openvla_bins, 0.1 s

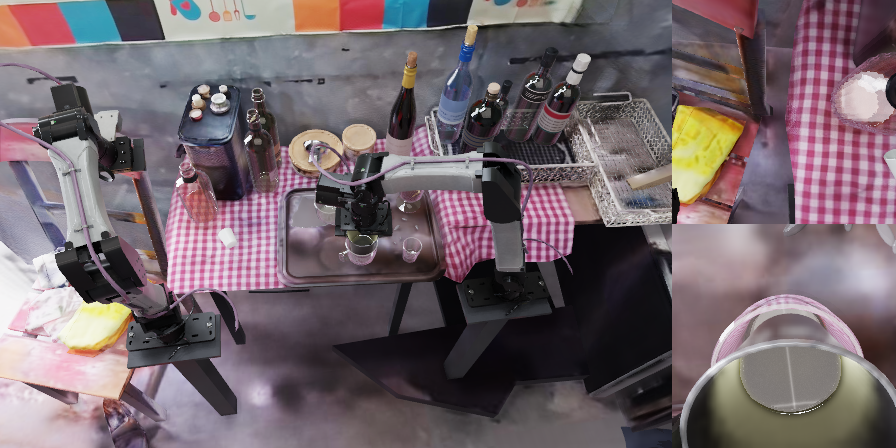R 63 22 1129, 2 44 90, 100 0 -3, 76. L -462 -125 1021, -6 11 99, 99 -13 8, 90. Camera 1081, 0 -55 -84

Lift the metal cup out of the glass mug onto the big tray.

129 128 127 128 129 128 98 128 128 128 128 128 128 255
